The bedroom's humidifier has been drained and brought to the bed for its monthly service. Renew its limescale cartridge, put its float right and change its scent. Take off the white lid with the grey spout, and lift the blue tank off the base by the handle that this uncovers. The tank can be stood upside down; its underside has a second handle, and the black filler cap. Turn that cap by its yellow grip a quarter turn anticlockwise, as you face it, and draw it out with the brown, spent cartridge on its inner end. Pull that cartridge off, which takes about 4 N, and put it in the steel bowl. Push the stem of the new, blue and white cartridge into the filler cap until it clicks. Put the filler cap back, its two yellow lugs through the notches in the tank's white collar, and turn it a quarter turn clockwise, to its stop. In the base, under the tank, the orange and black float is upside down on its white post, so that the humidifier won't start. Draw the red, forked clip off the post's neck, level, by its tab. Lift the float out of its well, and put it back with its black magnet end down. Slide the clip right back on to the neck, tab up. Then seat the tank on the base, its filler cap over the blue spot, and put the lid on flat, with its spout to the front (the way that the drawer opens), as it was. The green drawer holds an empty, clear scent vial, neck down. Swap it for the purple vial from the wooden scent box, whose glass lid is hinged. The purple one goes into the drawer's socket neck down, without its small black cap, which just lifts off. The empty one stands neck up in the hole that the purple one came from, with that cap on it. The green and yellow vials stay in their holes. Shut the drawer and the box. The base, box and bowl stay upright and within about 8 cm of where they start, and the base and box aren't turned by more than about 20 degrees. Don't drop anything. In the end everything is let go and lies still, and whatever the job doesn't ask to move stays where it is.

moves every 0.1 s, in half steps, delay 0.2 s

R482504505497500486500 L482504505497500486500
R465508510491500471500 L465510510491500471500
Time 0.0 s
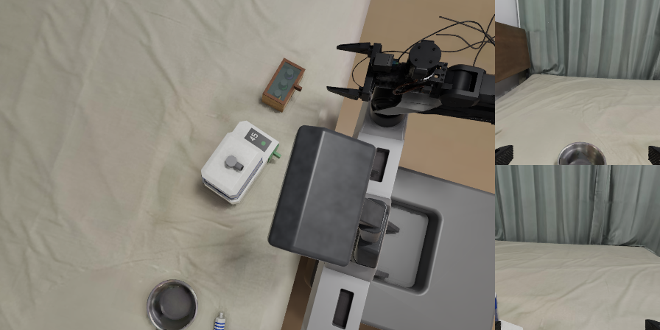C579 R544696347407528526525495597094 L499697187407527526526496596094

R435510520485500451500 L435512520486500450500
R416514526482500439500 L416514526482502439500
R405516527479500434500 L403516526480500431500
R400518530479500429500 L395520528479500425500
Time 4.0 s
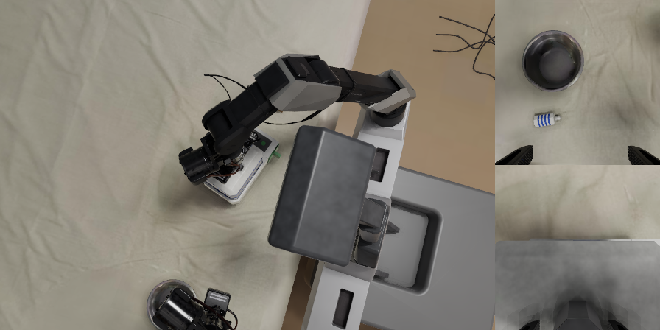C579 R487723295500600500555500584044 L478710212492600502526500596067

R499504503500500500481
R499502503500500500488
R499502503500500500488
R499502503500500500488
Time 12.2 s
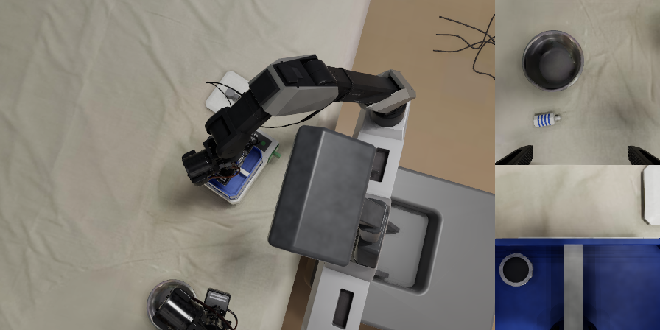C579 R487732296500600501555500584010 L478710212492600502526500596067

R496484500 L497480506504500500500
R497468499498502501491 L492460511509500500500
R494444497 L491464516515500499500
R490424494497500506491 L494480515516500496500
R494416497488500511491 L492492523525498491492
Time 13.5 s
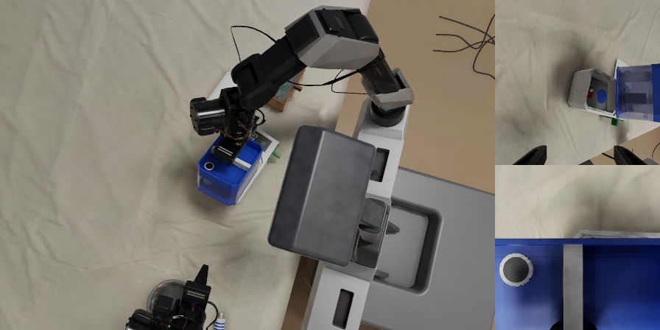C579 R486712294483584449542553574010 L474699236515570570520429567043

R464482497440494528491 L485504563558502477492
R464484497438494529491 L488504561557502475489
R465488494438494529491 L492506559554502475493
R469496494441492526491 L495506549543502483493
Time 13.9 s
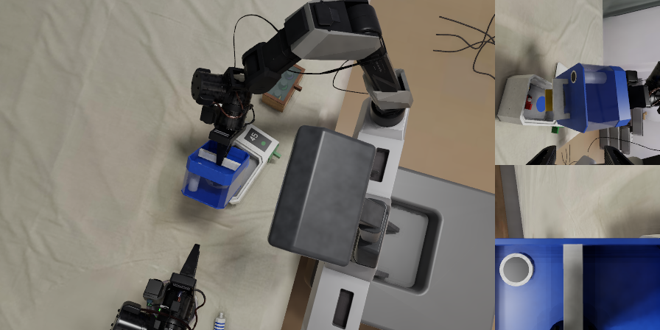C579 R479708292473549417524587544010 L470697248524532592508405531030

R472496490443490525491 L497504540535504490500
R476496493454492521491 L496502530528504494500
R482492492463494520491 L496508523521504497500
R490486494479494516491 L497522515513502499500
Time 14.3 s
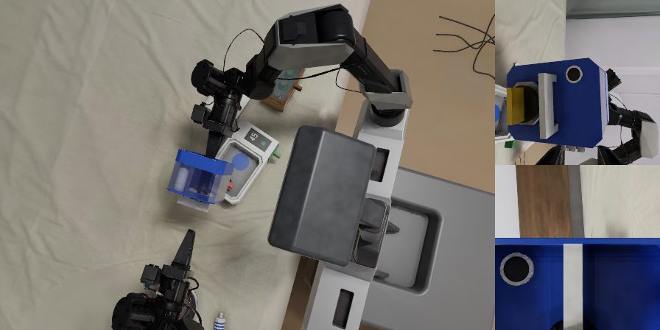C579 R473706291472512405509599509010 L467696256525508596500400508024

R496484497491496512491 L498532513510502501500
R497484499497498506491 L499526507
R497486499499500507491 L502518504
R500488500 L504508503
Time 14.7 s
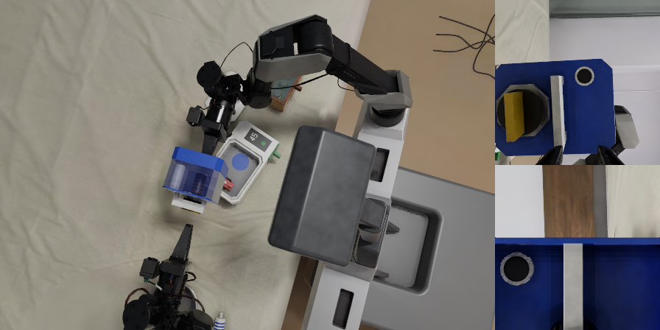C579 R471704290473501404503600500010 L466699258526500597502400500024

R499488498
R499490498
R500490500
R500490500
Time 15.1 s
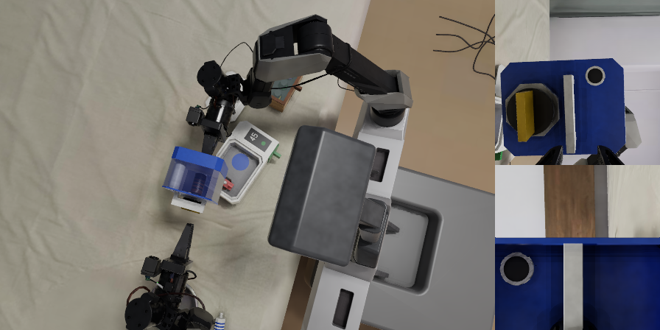C579 R471704290473501404502600500010 L467700258526500596501400500024

R500494500
hold
hold
hold
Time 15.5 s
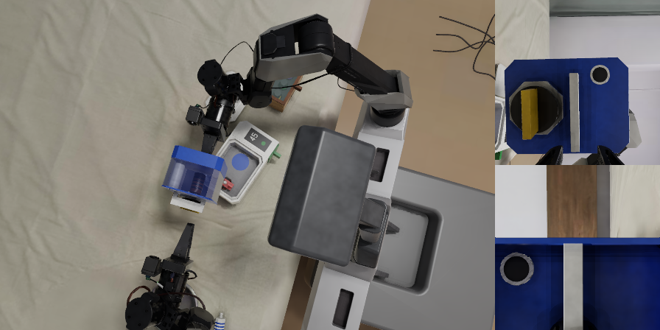C579 R471703290473500404501600500010 L467700258527500596501400500024

L490504524
L480510547503500496500
L485510556
L497512552
L505504543
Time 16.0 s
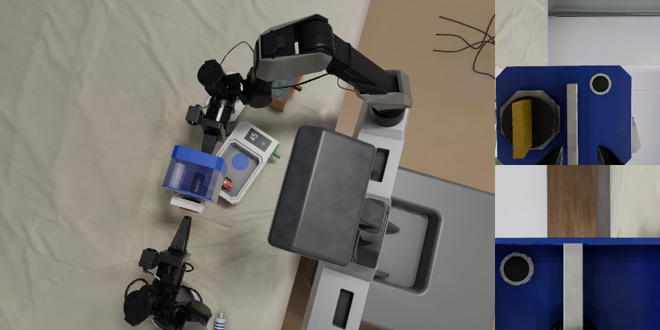C579 R471703290473500404500600500010 L465700264527498596499400498024

L509496536
L503498519
L498500505
L495504498
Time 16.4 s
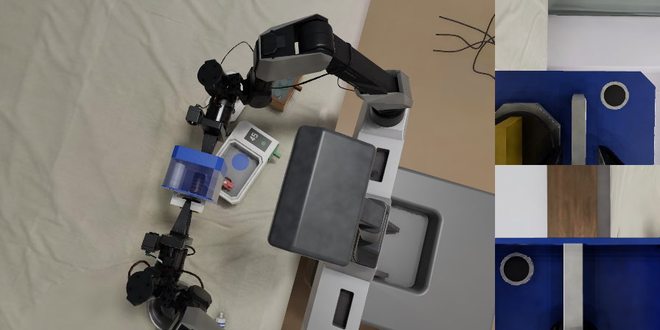C579 R471703290473500404500600500010 L466700271527498596498400498024

L495504498
L496502500498498501476
L496502502498498501476
L496500500500498500489
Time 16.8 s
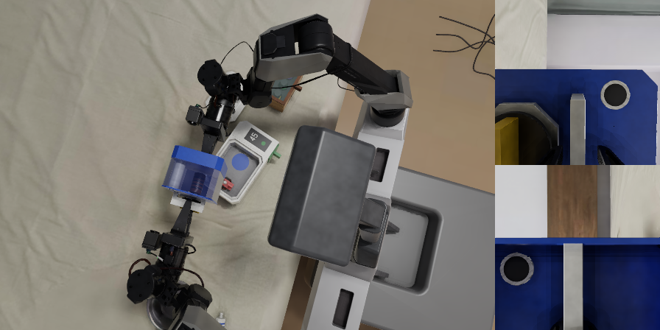C579 R471703290473500404500600500010 L466701271528498596498400499012

L496500500500498500493
L496500500500498500493
L496500502500498500493
hold
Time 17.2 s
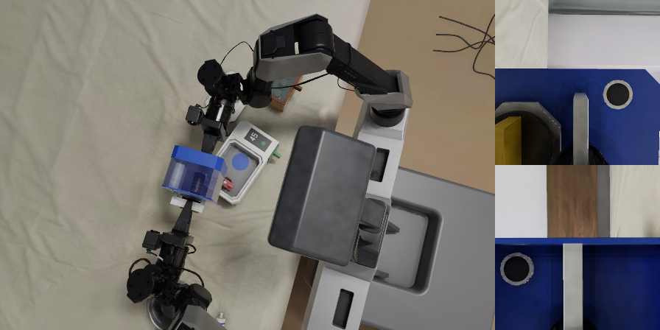C579 R471703290473500404501600500010 L466701271528498596498400499008

R500498500500500500527 L497498499
R501498502500500500527 L497498499
R500502500501500497520 L499498498
R500508500 L504494498
R507508530 L494496473
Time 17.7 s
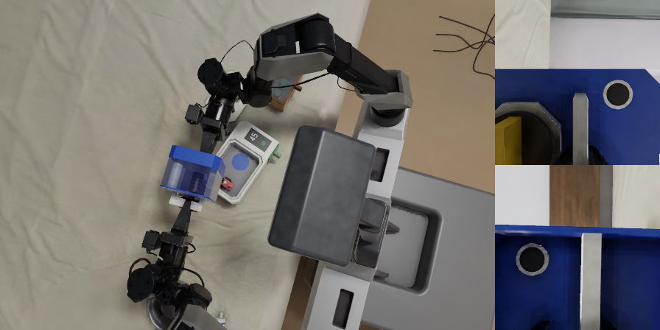C579 R471702290473500404499600500034 L465702271526499597497400500008

R513508561501502497500 L485498449501500502493
R517508577503506496500 L486498453496496502493
R520506574505506497500 L494494472495496503493
R524506544513504495500 L508488489491500505493
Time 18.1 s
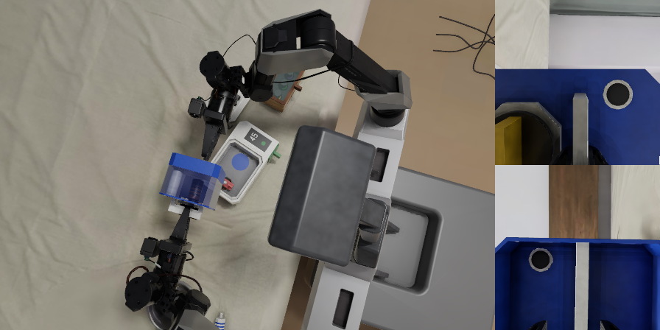C579 R473703298473500404500600500034 L463702265526500597497400500008

R525508521518504492500 L515486494485500506493
R540518503531506485500 L529484495468496508493
R556532494543508479500 L545480494455494513493
R577550490553508471500 L566484491442496511493
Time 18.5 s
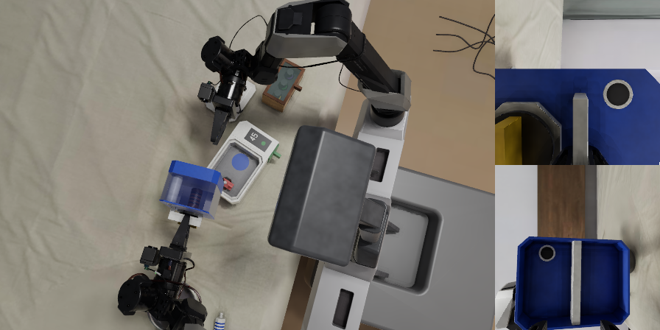C579 R479707305470515406504599514034 L465704263523514596500401514008

R588556486556506469500 L577490490435498511493
R593560486558506468495 L579490491438500511493
R590560485559506470495 L576494493441500512493
R590558485557504471495 L575498495441500509493
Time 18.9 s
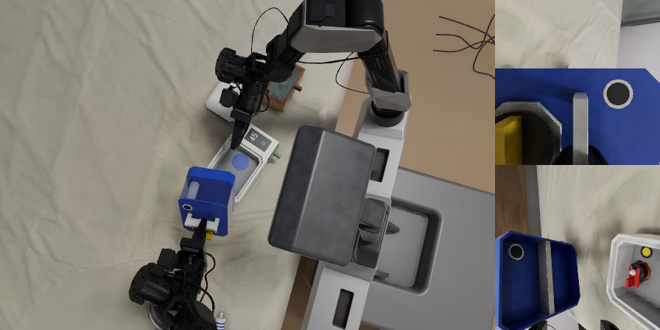C579 R493720304471557423526582551033 L476707259515558580504419558008

R589558483557504471500 L574500498440500508493
R589560483557504471500 L574510498439500509493
R589562483557502471500 L576522497436500508493
R588566486559502470495 L577566490432500505493
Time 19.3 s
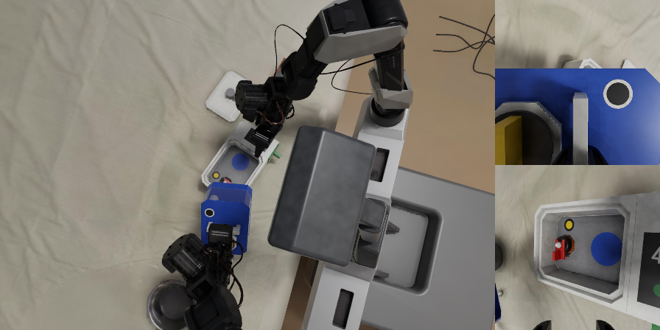C579 R508732303480588456544548576029 L488709256506588547504453588008

R587570489558502468495 L575604484429502505493
R569554492546500475500 L557636475444502501493
R548540496533500482500 L541648471458502498493
R524520503518502490500 L517616477477500499493
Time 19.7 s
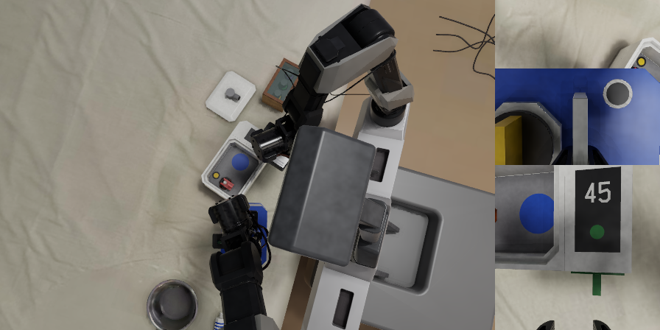C579 R522744302496600492554509584025 L499725254501600508502492600008

R508506507507500496500 L506582485488500500493
R502500508 L495550496
R503498505 L497536495498500501493
R503498505 L499518494498500501514
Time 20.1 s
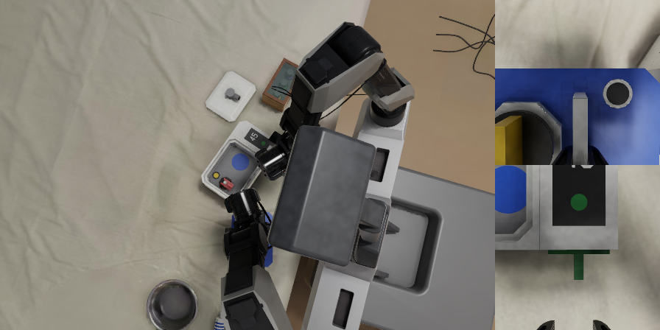C579 R525746302499600499555501583025 L501742252500600500500500600008

R503500505 L500504496498500501514
R503500505 L501500493497502499511
R504500503 L501502493
L502502492
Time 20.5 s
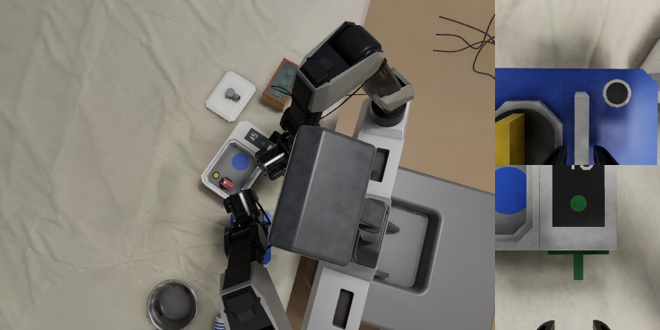C579 R525746302499600499555501583025 L500744253500600502500498600020

L501504490
L501504490
L501504490
L501502493
L502502495
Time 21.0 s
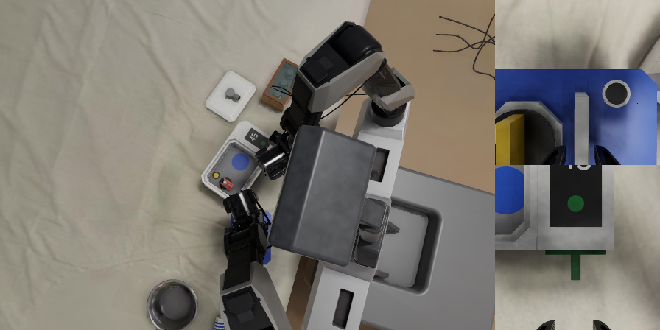C579 R525746303500600500555500583025 L500744253500600501500499600020

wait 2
R483516514502502499500 L499484503500500500500
R465530528 L496468509
R462542530 L495450512504498503500
R470544524 L496438514506498503500
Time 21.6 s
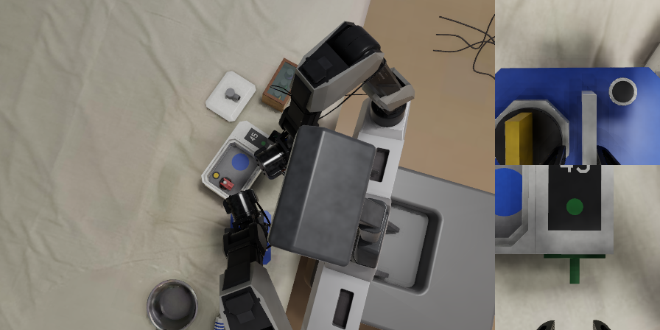C579 R522748305500600501555500584025 L500742252501600499501501600020

R488546511 L501428506514522508500
R499548503500500496500 L501426502522544515500
R504530500498500496500 L492436489529560523508
R502510499 L479448482532568526508
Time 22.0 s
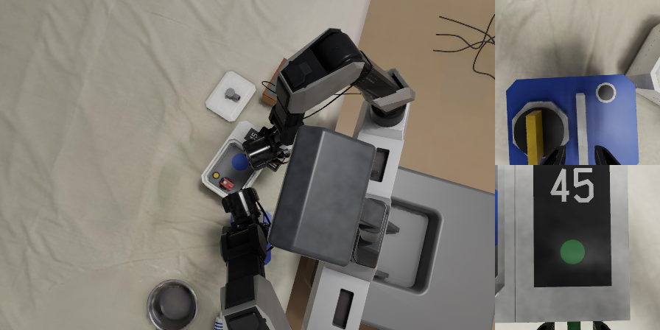C579 R518755307499600501556500583025 L500731252496600505516496599020

L464456476535568526510
R496498497 L453458478537566525506
R496500497499500503475 L446458477538564527508
R496500497498500501475 L445458478536564528505
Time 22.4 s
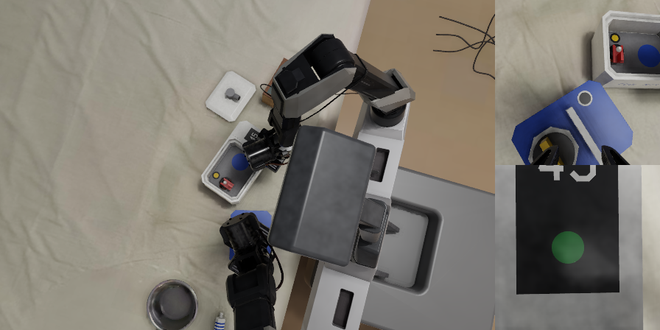C579 R519757308501600501556499583025 L495723249490595531566484573032

R499500498498498501488 L442458477536564528507
R499500498500500500493 L442458477533564527505
R499500498500500500493 L440462478532562528508
R500500500500500500493 L441464480531560527505
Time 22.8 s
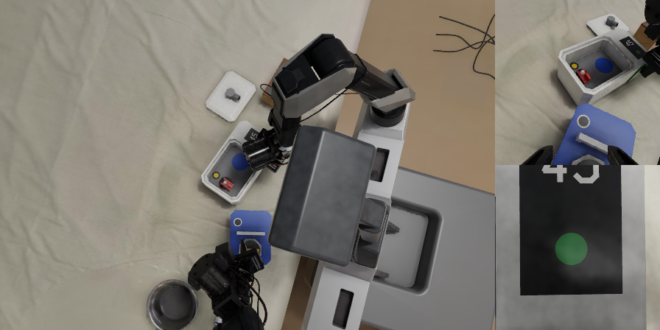C579 R518757307500600501556500583008 L487716246498582557596486524040

L462476484523546517505
L483488489515536510500
L496498497506520503500
L494500501
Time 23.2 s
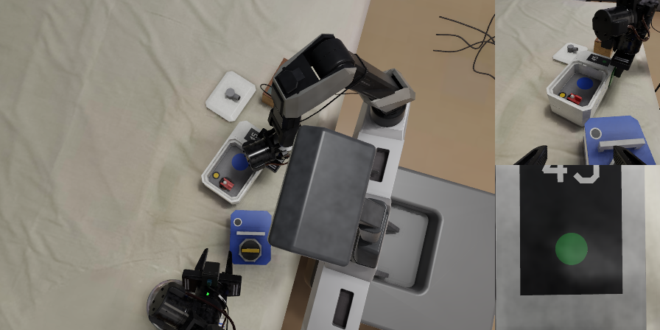C579 R518757307500600501556500583008 L481710243511571569599500484047

hold
hold
hold
hold
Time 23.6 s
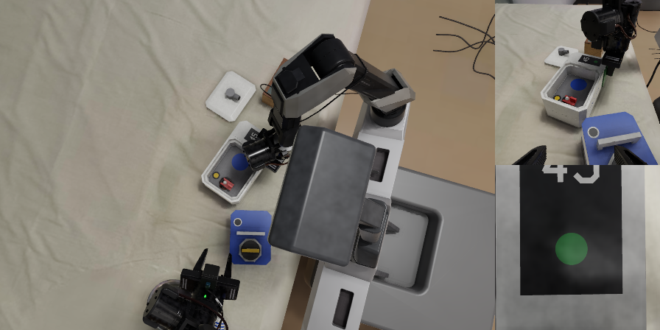C579 R518757307500600501556500583008 L481710243513571569598500482047

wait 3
R520500487500498500493
R543500474
R557500466
R559500465499496498493
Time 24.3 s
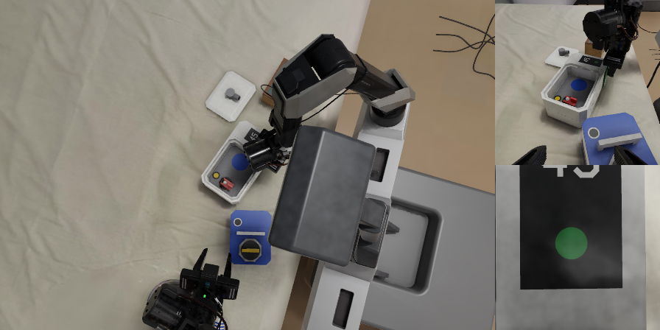C579 R521757306500600500556500583008 L481710243513571569598500482047

R553500468
R548500471
R527500483500498500493
R509500495500500500493
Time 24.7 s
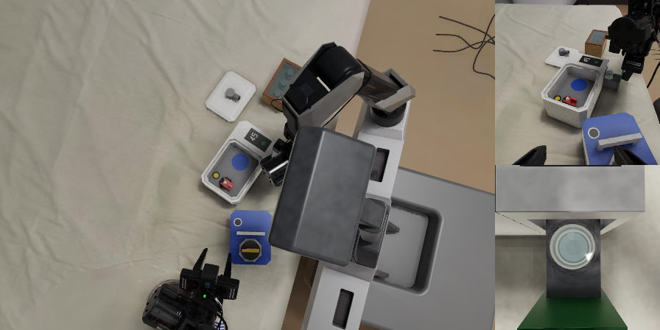C579 R530757300500600500556500583008 L481710243513571569598500482047

R500500500500502500517
R500500500500500500517
R500500500500500500513
hold
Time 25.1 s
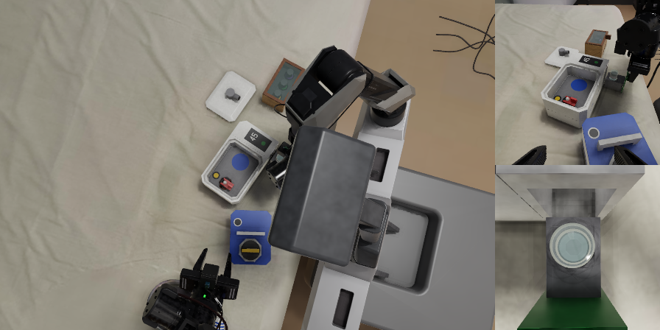C579 R531757299500600500556500583021 L481710243513571569598500482047

hold
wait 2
R497474499
R494446494497500504500
R490422490494500506500
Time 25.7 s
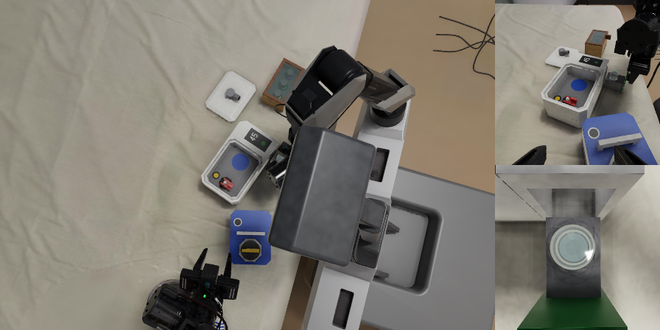C579 R532756299501600501556498583023 L481710243513571569598500482047

R488414491494500506500
R484434493497502504500
R483458494
R475482491503500501500
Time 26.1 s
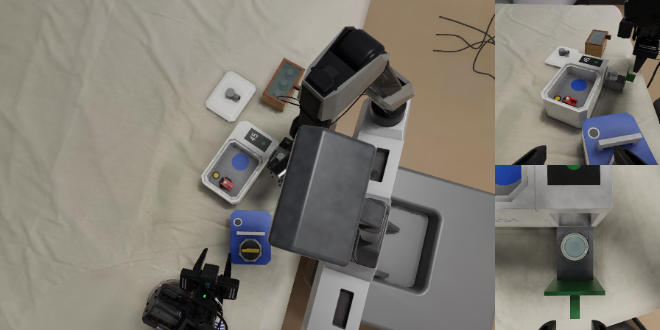C579 R530742298499600499556502583023 L481710243513571569598500482047

R464492488
R424506473
R397516466500502500500
R375524459
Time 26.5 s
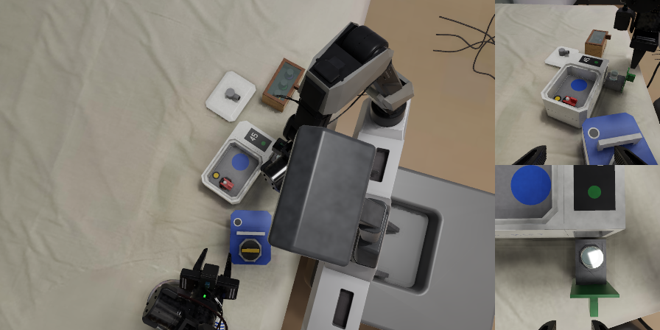C579 R523740295499600500555501584023 L481710243513571569598500482047

R375526459
R377528458500502500500
R382528460
R425526475503498496496
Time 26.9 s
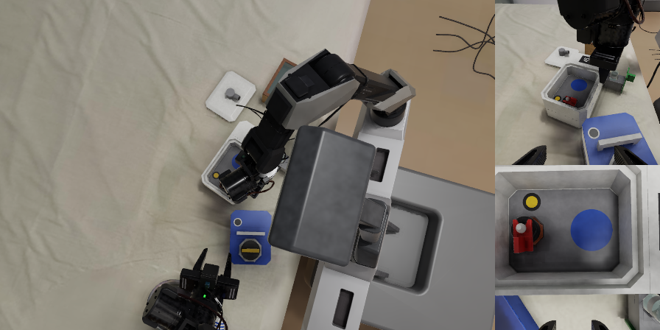C579 R498742287497600499557503582023 L481710243513571569598500482047

R458522486503498494500
R489514497503498494500
R495506498
R501504502
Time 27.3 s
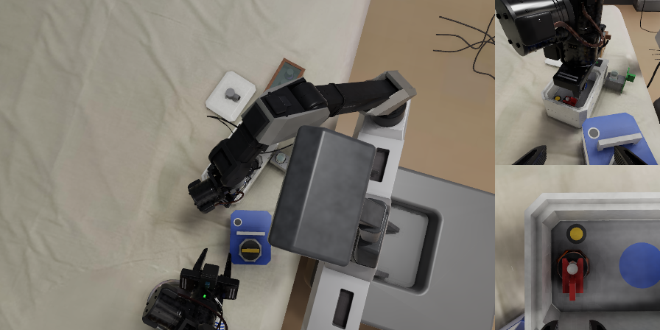C579 R487745283499600500556501583020 L481710243513571569598500482047

hold
hold
R491518512
R481536520501502497500
R487548518
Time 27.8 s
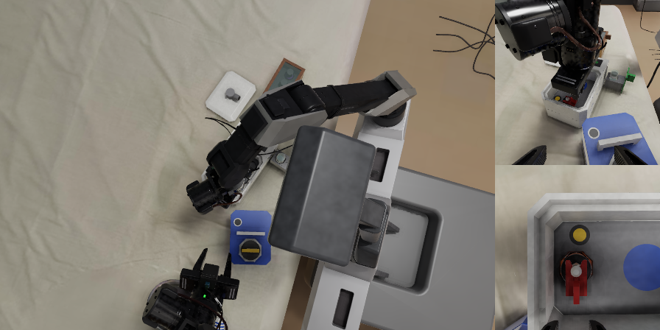C579 R487746283499600500555501583020 L481710243513571569598500482047

R496552509
R500530500
R501510497
hold
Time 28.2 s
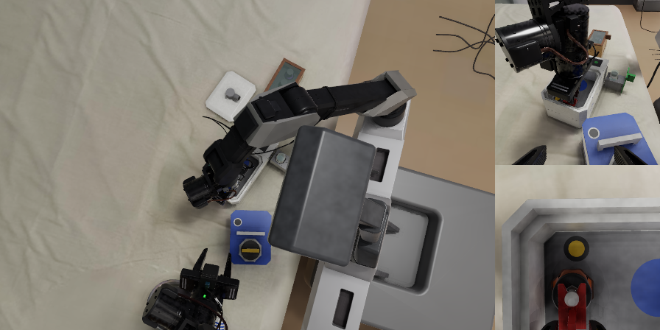C579 R485753286500600501556499583020 L481710243513571569598500482047

hold
R500500500498500501480
R500500500498500501480
R500500500500500500492
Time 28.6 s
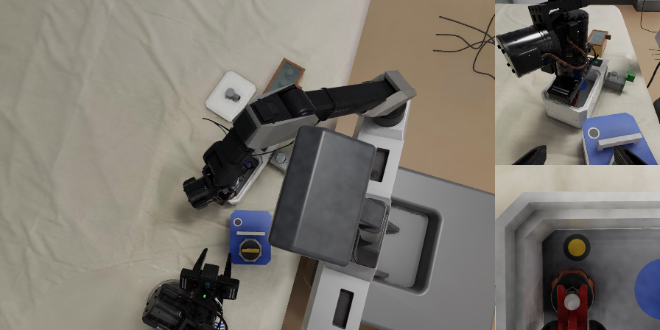C579 R485754285500600501556499583008 L481710243513571569598500482047

hold
hold
hold
hold
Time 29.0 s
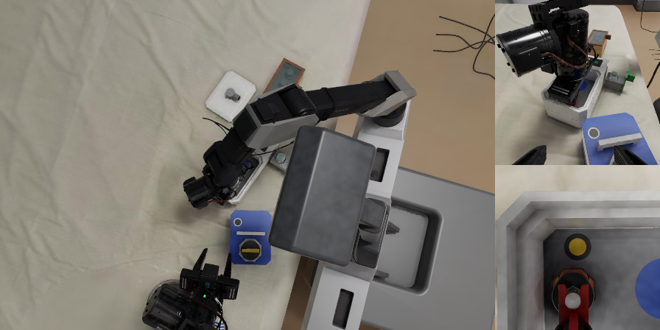C579 R485753285500600500556500583004 L481710243513571569598500482047

R511500494
R523500487
R527500483
R527500483
R515498490
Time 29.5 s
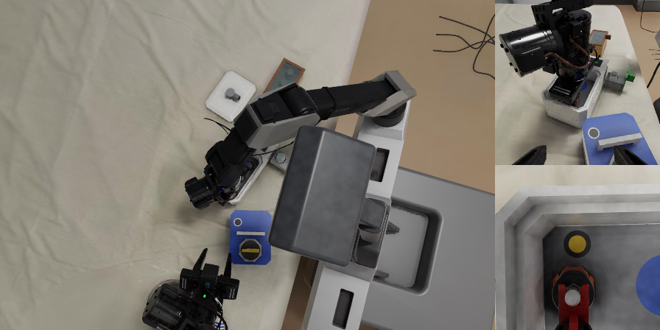C579 R487754284500600500557500582004 L481710243513571569598500482047

R506498494
hold
hold
hold
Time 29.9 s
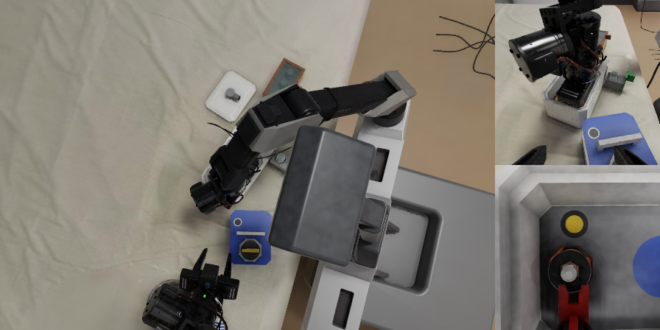C579 R489754283501600500556499583004 L481710243513571569598500482047

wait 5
R515498524
R531498549501500497496
R537494564
R531492565500500500496
R515498544
R505506525
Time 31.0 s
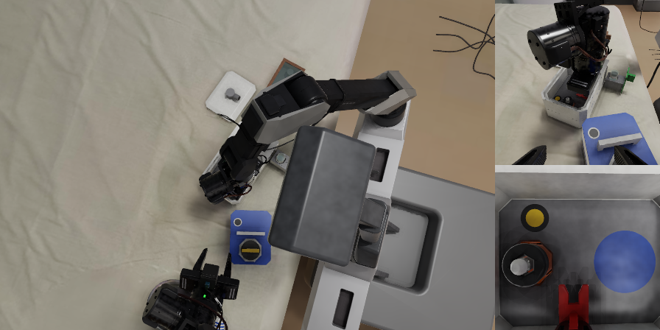C579 R496754292501600501555498583004 L481710243513571569598500482047

R494518510498500501496
R499526510
R498518505500500500515
R499508503500500500515
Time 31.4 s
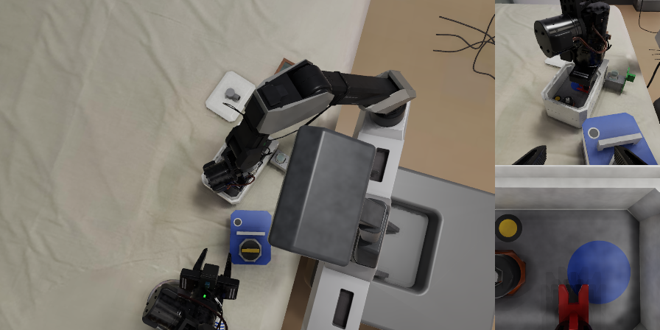C579 R495755295500600501555500583004 L481710243513571569598500482047

R499502503498500501512
hold
hold
hold
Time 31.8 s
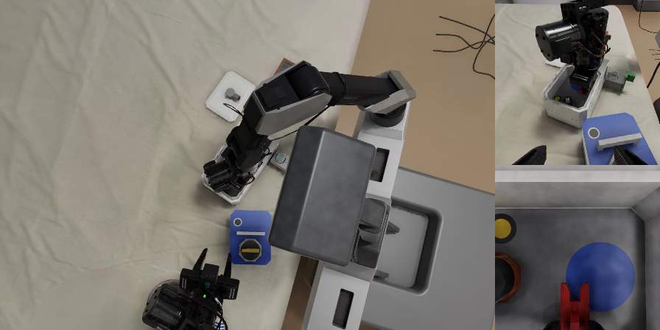C579 R496757295499600501555500583018 L481710243513571569598500482047

hold
hold
hold
hold
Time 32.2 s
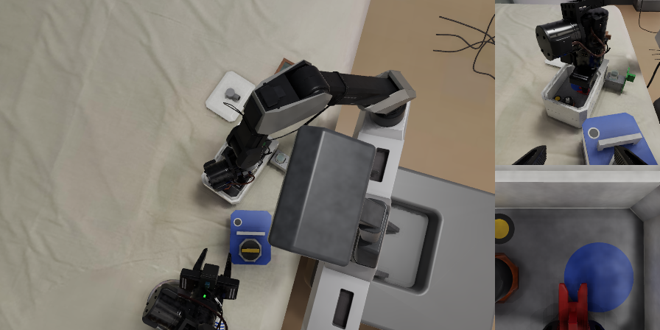C579 R496757295499600500555500583018 L481710243513571569598500482047

hold
R496470497
R495440496
R489412492498484505500
R488400491497466506500
R488412491498440505507
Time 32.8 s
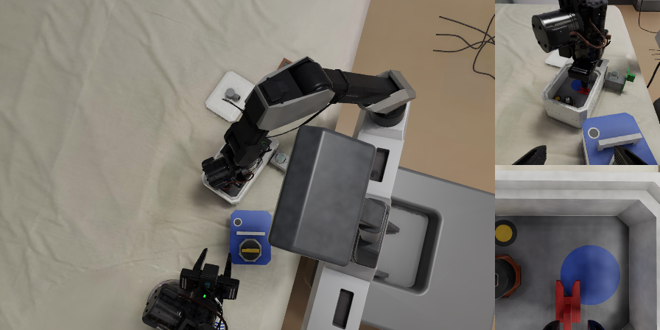C579 R495748296500600500552499585018 L481710243513571569598500482047

R484428493497422504507
R475458488499420503508
R464480484501426502500
R453508478503420501507
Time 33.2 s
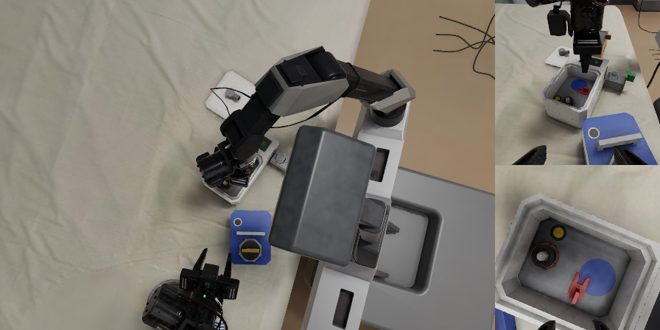C579 R492734295498600499504501600026 L481710243513571569598500482047

R448528476504412498505
R470554487504410495508
R493572495503412494506
R505564502503432494505
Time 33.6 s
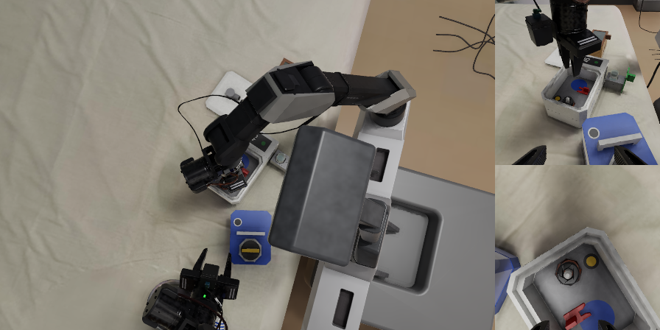C579 R483736291497600499443499582034 L481710243513571569598500482047

R502546499501450497500
R502524499500476500500
R501508502
hold
